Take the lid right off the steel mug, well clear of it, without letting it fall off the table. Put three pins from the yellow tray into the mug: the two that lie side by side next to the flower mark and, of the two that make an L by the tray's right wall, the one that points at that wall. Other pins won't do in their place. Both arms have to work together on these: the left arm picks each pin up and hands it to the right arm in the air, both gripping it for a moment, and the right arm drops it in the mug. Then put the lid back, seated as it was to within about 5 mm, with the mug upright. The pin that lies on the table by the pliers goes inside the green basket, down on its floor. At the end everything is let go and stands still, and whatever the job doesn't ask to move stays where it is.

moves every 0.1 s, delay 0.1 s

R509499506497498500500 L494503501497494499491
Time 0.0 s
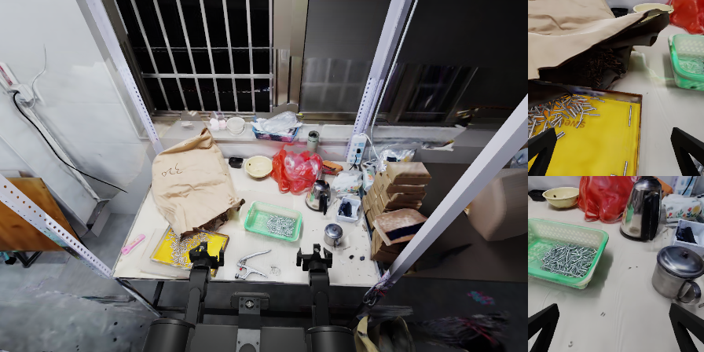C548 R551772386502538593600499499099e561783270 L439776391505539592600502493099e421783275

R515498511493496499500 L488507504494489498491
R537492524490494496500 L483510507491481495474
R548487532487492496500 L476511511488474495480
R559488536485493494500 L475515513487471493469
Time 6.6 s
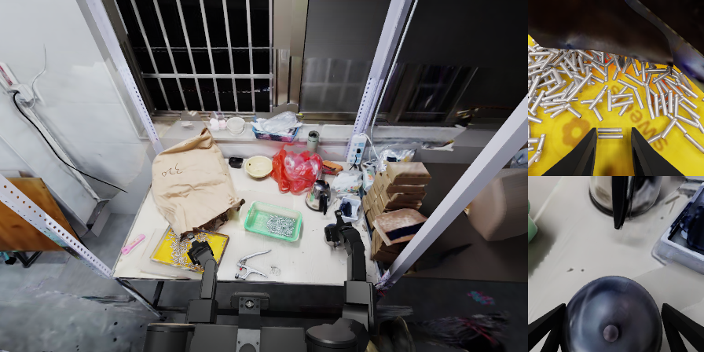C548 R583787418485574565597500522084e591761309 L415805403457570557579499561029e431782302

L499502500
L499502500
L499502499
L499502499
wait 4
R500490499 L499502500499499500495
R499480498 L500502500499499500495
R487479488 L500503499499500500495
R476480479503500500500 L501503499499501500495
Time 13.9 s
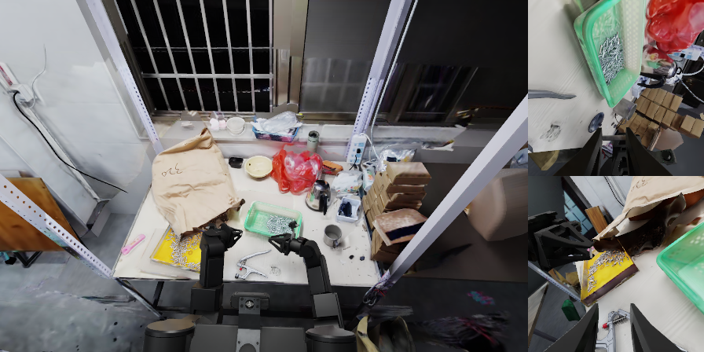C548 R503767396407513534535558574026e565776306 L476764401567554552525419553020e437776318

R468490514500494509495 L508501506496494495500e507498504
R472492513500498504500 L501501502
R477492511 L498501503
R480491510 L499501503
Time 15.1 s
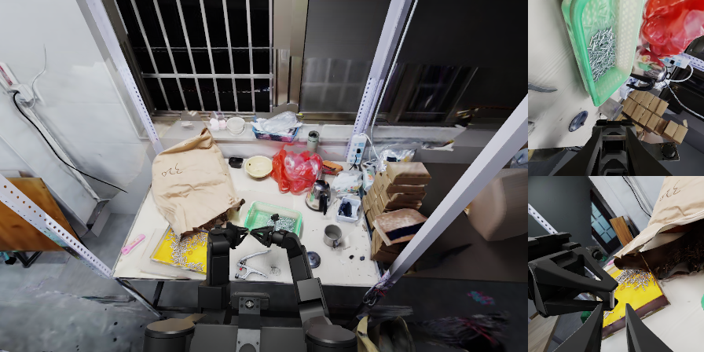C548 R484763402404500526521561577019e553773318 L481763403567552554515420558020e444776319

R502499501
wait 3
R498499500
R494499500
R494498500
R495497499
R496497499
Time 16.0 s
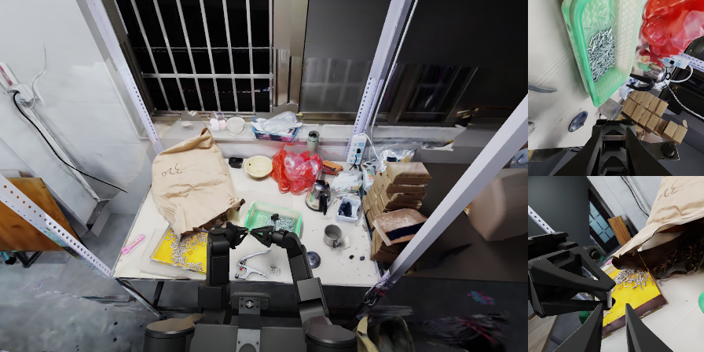C548 R484763403404501527522561576019e553773318 L480763403567552554515420558020e444776319

R496498499
R496498499
R496498499
R497498499
R496498499
R497498498
R497498499
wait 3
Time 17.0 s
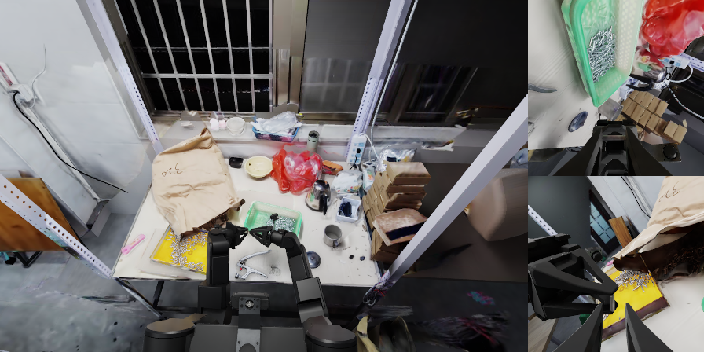C548 R484763403404501527522560577019e553773319 L480763403567552554515420558020e444776319

R498500499
R496500499
R494500499
R494500500
R494500501
R494500501e504497505
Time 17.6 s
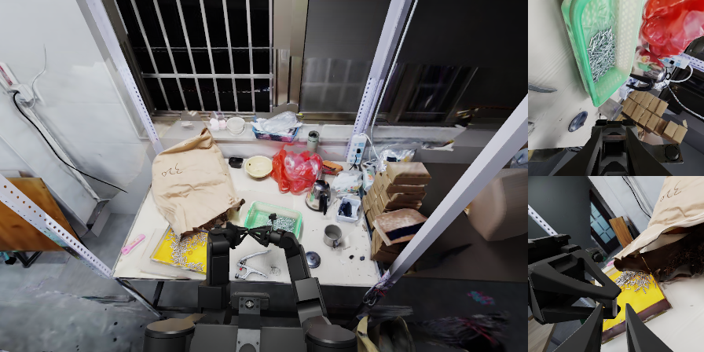C548 R482762403404501527522560577019e552773319 L480763403567552554515420558020e444776319

R496501501e505497504
R500503500
R505503502 L501501498
R506503502 L501501498
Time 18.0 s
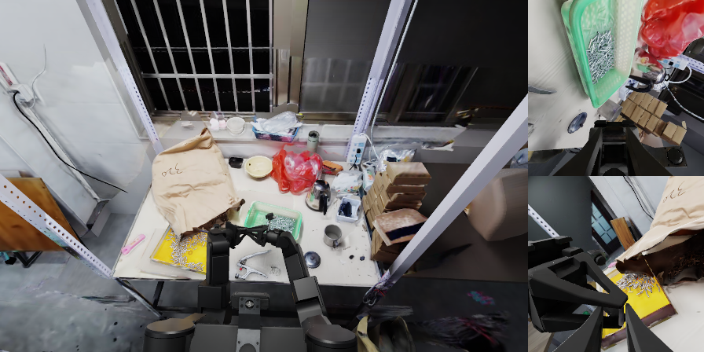C548 R479762403404500526521560577019e551772320 L480763404566552554515420558020e444775319

R505503502499500500480 L502501499
R505503502500500500480
R504502501500500499490
R503502500
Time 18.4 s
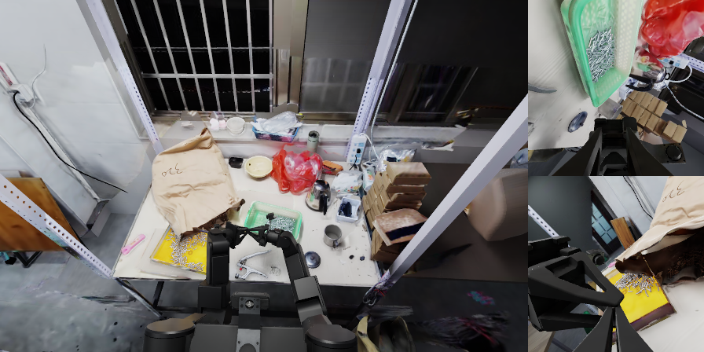C548 R479762403404500526521561577002e552772320 L480763403567552554515420558021e444775319

R502501500
R502501500
R502501500
R502501500
R502501500
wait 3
L499500500500500500511
L499500500500500500511
L499500500500500500508
R497499499
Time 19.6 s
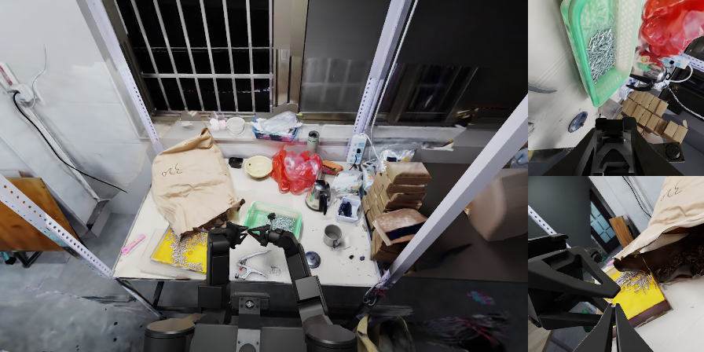C548 R481763403404501526522560577002e553772320 L481763403566552554515420558030e444775319

R496499499
R496499499
R497499499
R498499499
R510499497 L491497494500500503500
R522499495 L482494489500500505500
R543503498501504493497 L466501490502499519500
R564511502500508486497 L459510492502499529500
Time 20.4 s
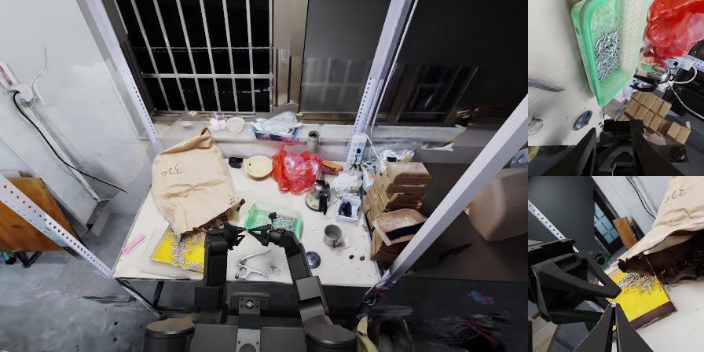C548 R484761402403500525520560577002e556772319 L476764402563557553520422560030e437775320

R575510506501509482497 L459517493500500533500
R573507509502509480497 L458519494500500534500
R570506510503510479497 L458518495501501535500
R571505510503510479497 L455519495500501535500
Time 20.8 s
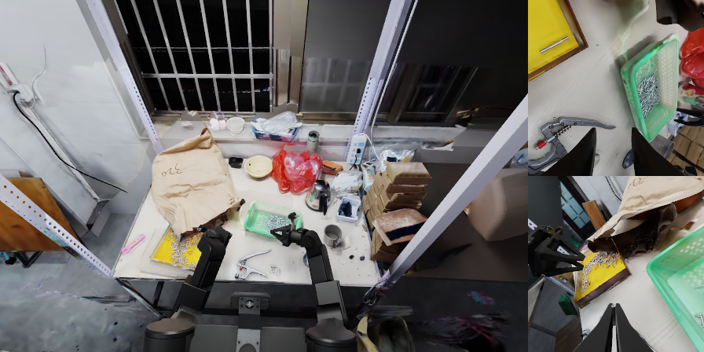C548 R506765403408521534540555573002e570770314 L460771400536576555546435560030e418771323

R572505510502510480497 L452523495499500535500
R572506511501510479497 L449524496499500535500
R572504512502510479497 L446529495497499535500
R572502512502510479497 L443530494497498535500e480493490
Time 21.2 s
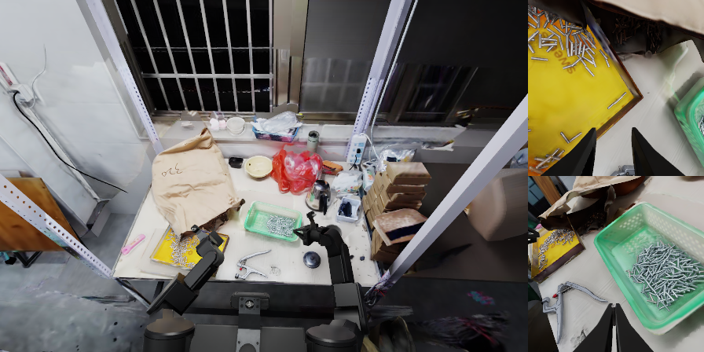C548 R536770406425548546565538566002e586764310 L439780398492581558574466558030e400762324

R573499513502510479497 L446533498497498531500e494508481
R573498514502510479497 L453545497495497524500
R573501514502510480497 L468549498495497513500
R572503514501510481497 L483540505497498504500
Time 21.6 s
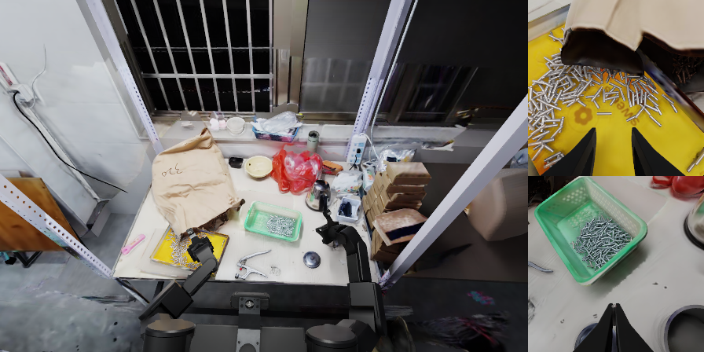C548 R562772409448566554581516557002e597757308 L418790400459570559580497559030e396762319

R553511516501508486497 L494530506
R533517519501506490497 L497524504498499499500e517514492
R511522516499503495497 L498516500e511510493
R499523513 L500511496498498499500
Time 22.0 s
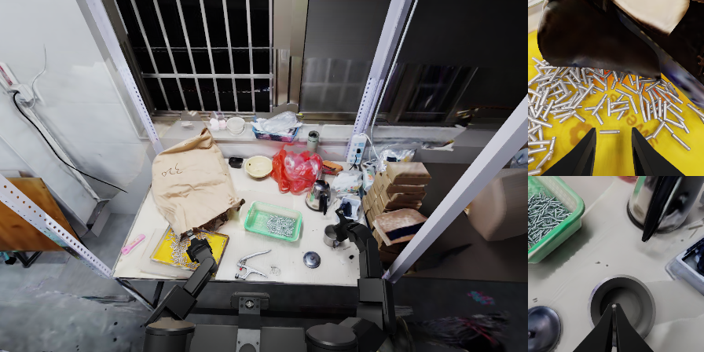C548 R581777414467573559588500548002e602752309 L415800404458570558580499560030e400767315

R494513509 L501504498
R493506505 L501503499
R496500503 L501503499
R498498503 L501503499
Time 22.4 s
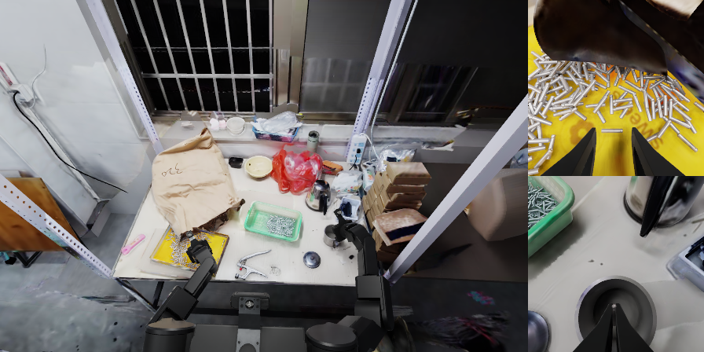C548 R581782416468575558588500548002e601751311 L414801403457570557580499560030e401768314

R497498503 L502502499
R497499503 L502502499
R497500502
R498501500
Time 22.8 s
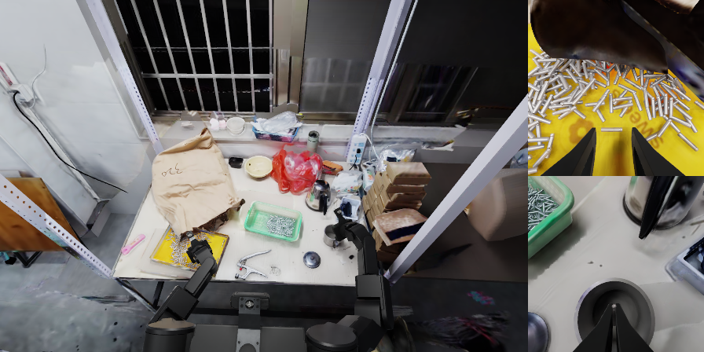C548 R581781417468574559588500548002e601751312 L415801403458571557580499561030e401768314

hold
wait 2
R499509502 L498503501
R498516504 L495507501
R498522504 L495508501
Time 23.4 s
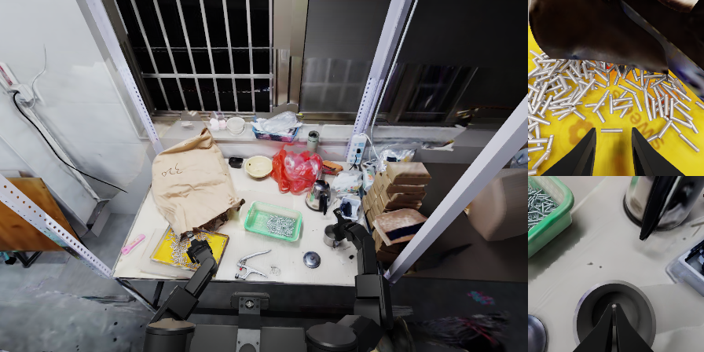C548 R580782417468574559588499548002e601751312 L414801403457570557580499560030e402768314

R498521503 L497509500
R500512502 L499506501
R501504501 L500506501
R501498501500500500517 L500504500
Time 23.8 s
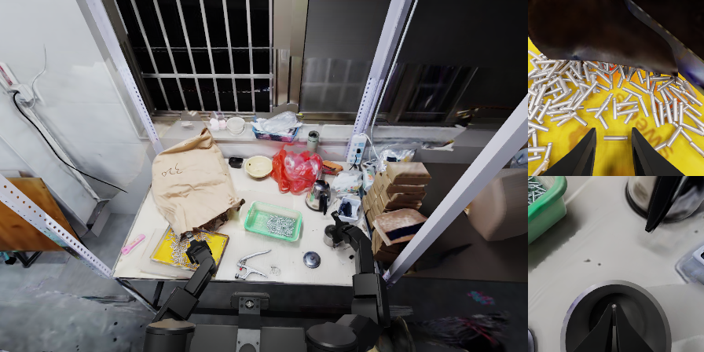C548 R579790418468575558588500548002e599752314 L413804404456570557579500561030e402769314

R501498501500500500517 L500503499
R500498501500500500515
hold
hold
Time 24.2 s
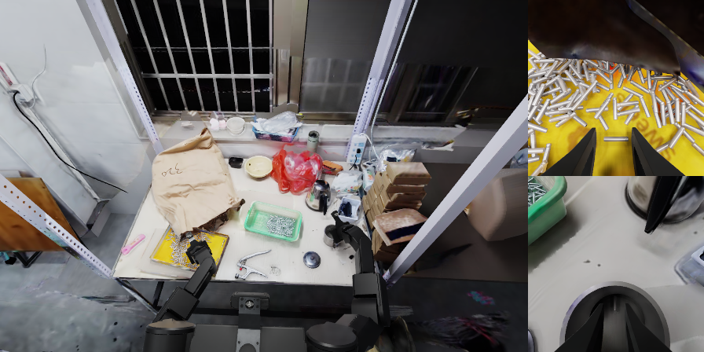C548 R579789419468575558588500548019e599752314 L413804404456570557579500561030e402769313

hold
hold
hold
L500500500500501500486
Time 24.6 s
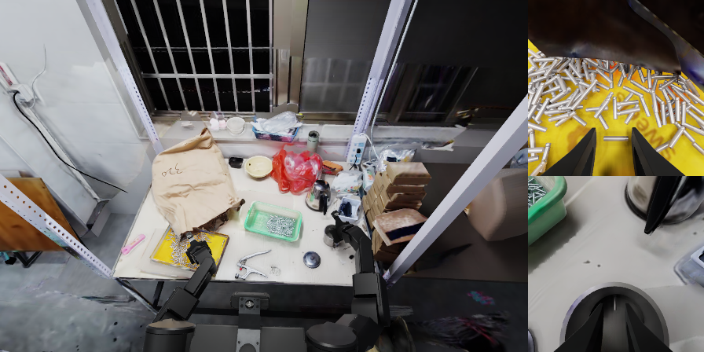C548 R579789419468575558588500548019e599751314 L413805404457570557579500561030e402769313

L500500500500501500486
L499500499500500500492
hold
hold
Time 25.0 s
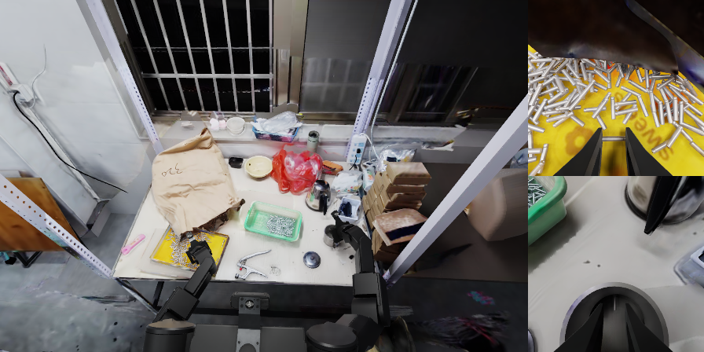C548 R579789419468575558588500548019e599751314 L413805404457570557580500560020e402769313

hold
R503490495
R506480490
R499465484502498504500 L504492494
R496460477502498507500 L509482489
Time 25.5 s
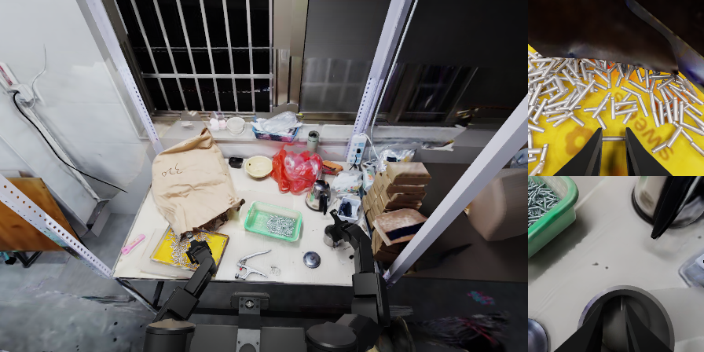C548 R577786418466575557587501550019e599751314 L413805404457570557580500560020e402769313

R476473477501496512500 L524468490501502494500
R454485481501493517500 L538454496503503486500
R441493483500491519500 L549445506507503478500
R433496483499490521500 L555442514508503472500e519503516
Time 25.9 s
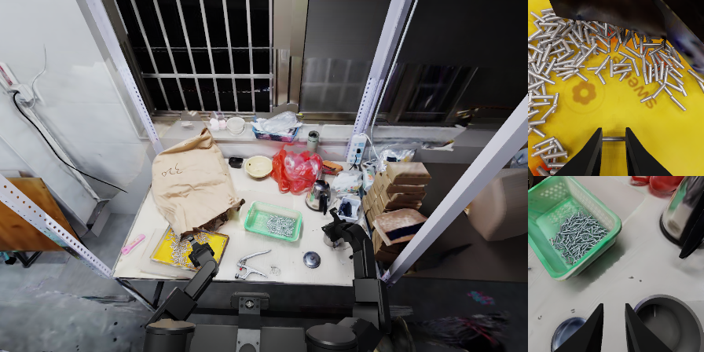C548 R564772412447565555581517557019e598755310 L422798396468580551578491562020e401768314

R436495483499491521500 L559448513507502467500e530508515
R440495484499491520500 L563452513507501466500
R438495483499491520500 L560455513505502466500
R438496483499491520500 L555454515506501466500
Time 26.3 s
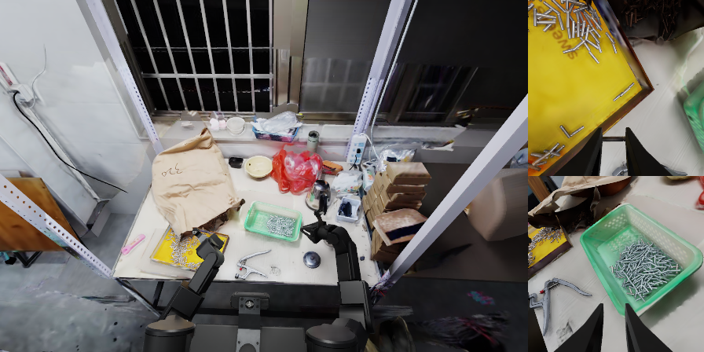C548 R542769408427548548566536566019e589762311 L442784397502585552569461561020e408770318

R436497482499490521500 L555460514505500465500
R436498482498490521500 L555466513504500464500
R437500483496491520500 L550470515504499466500
R438502483496491520500 L545473514504499468500
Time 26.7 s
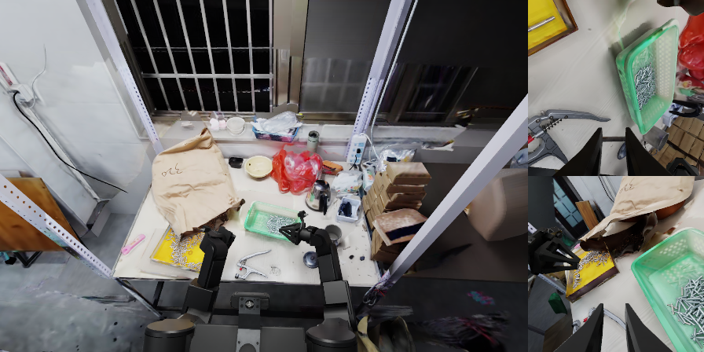C548 R514762404409520536541551575019e574769314 L467771400547571553539430559020e429774320

R447504487496493515500 L533480511502499477500
R456508492496495510500 L521488509500499484500e522499503
R467506497498498506500 L509493507500500493500e501498505
R471506501498499503500 L497496507
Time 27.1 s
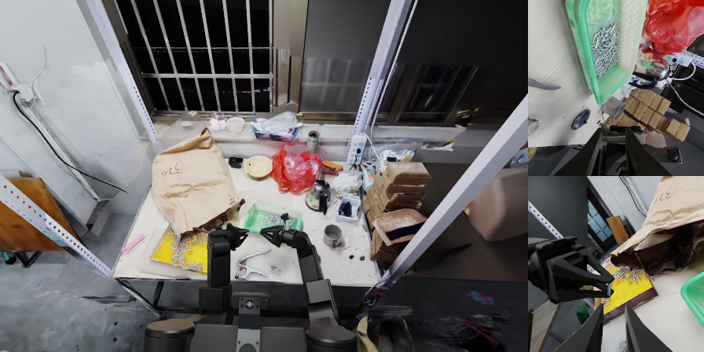C548 R495761401404503528524558578019e562772316 L481764402567552553516420558020e445776318

R475504502 L495496506
R478502504 L497496506
R488500503 L497496505
R495500501 L497496505e493498504
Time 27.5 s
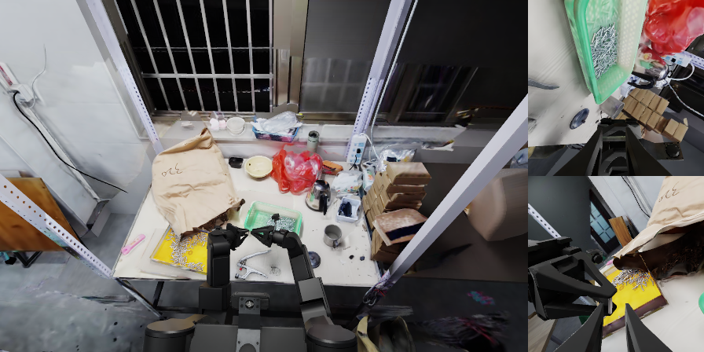C548 R484762402404501527522560577019e555772319 L481764402568552553515421559020e445776318

R500502501 L498497504e493499503
hold
hold
L502499500
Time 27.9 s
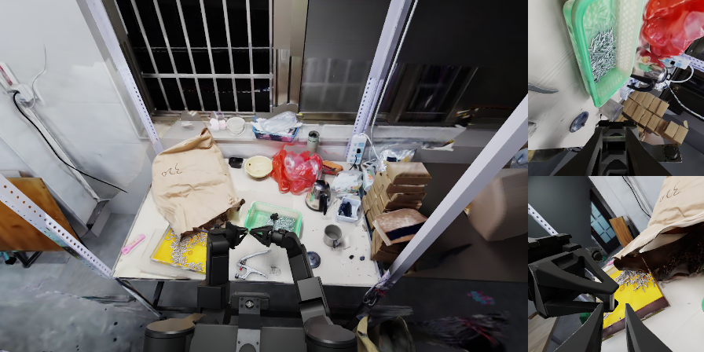C548 R484763403404501526521560577019e555772319 L480763403566552554516420558020e443776319

hold
hold
hold
hold
hold
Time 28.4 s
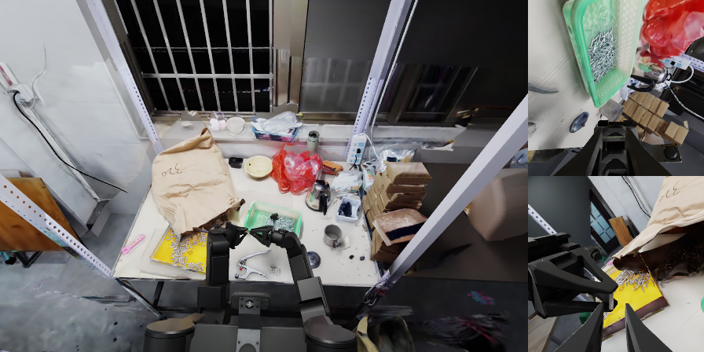C548 R484763403404501527522560577019e555772319 L480763403566553554516420558020e443775319

R498499499
R495499497
R495498497
R496498497
R498499497
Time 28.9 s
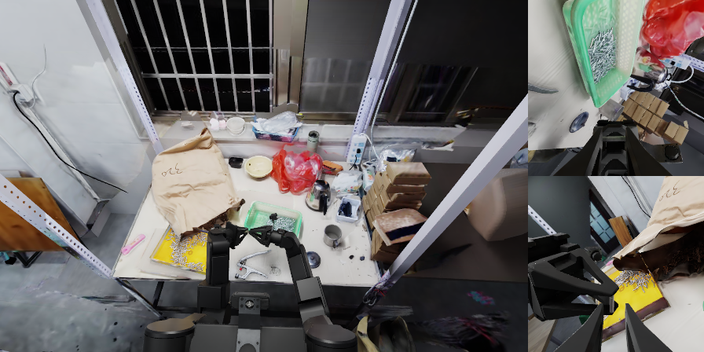C548 R483763403404501527522560577019e554772319 L480763403566553554516420558020e443775319

R499500497
R499500497
R499500497
R499500497
R499500498
hold
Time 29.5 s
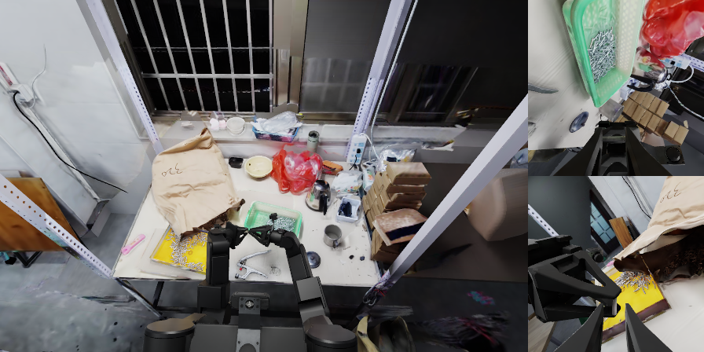C548 R483762403404500527522560577019e554772319 L480763403566552554516420558020e443775319

R499502499
R500502499
R500502499
R500502499
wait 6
R499501500
R497502500
R496501501
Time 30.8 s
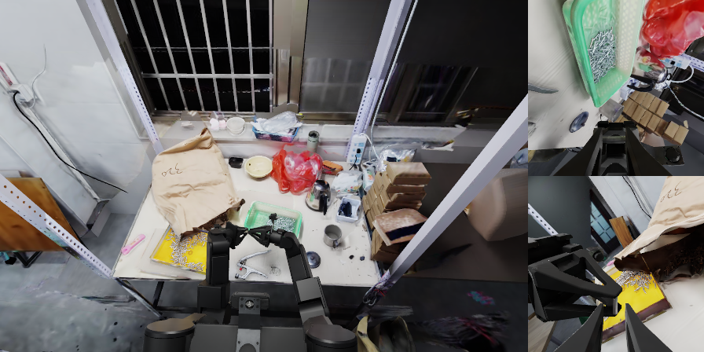C548 R482762402404501527522560577019e553772319 L480763403566552554516420558020e443775319

R495501501
R496501502
R496501503
R497500503e504497505
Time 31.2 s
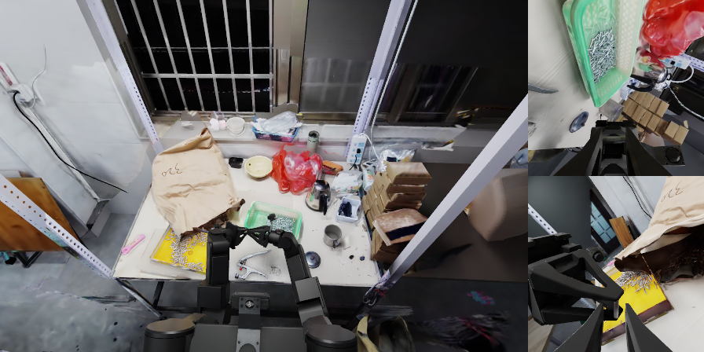C548 R481763402404500527522560577019e553772319 L480763403566552554516420558020e443775319

R499499503e505497505
hold
R503500502
R503500502500499499480
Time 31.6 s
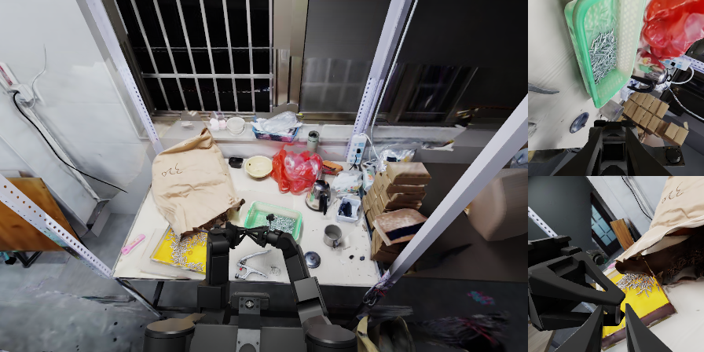C548 R479762403404499527521561577019e552772319 L480764403566553554516421559020e443775319

R502500501500499499480
R503501501501500499492
R501500500
hold
